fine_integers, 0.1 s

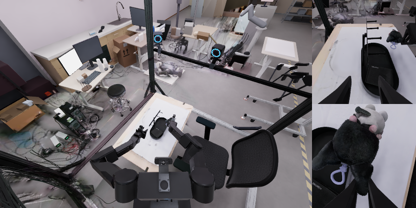R 614 -116 107, 49 -2 -87, -27 -96 -13, 15. L 506 155 210, 82 -46 -34, -49 -87 0, 40. Camera -102 25 1276, 66 2 -75, 0 -100 -2
61416,-11645,10745,-29541,4522,-7763,1477,50573,15501,20953,22841,-5953,15965,3994

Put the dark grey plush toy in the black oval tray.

61264,-8000,10519,-29602,3351,-7651,0,50566,15496,20944,22841,-5954,15962,3927
